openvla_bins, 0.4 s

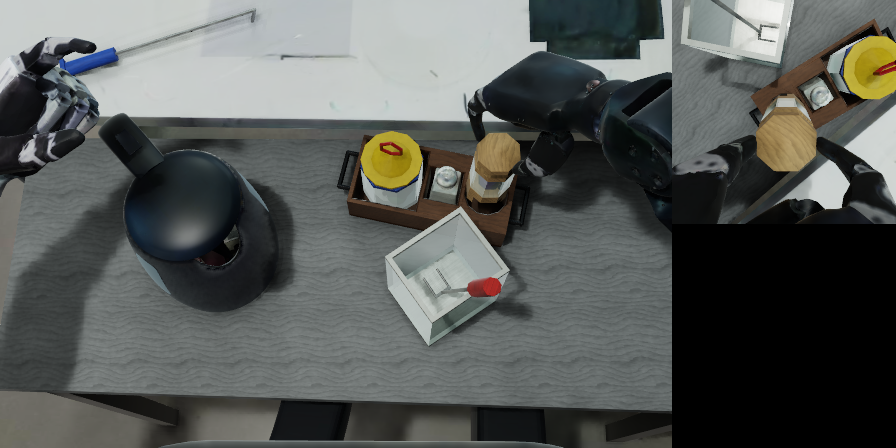R 163 -71 812, -5 43 90, -70 -66 27, 41, tips -1 95 169, -4 156 182, -10 98 117, -31 99 119, -48 100 120. L -201 -98 638, 85 9 -52, 14 -99 5, 60, tips -8 102 160, -6 182 166, 8 110 110, 33 113 109, 41 115 111. Camera 849, -8 -31 -95

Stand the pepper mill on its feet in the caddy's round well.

127 131 138 130 130 128 0 128 128 128 128 128 128 128 128 128 128 128 128 128 128 128 128 128 128 126 127 128 189 128 128 128 128 128 128 128 128 128 128 128 128 128 128 128
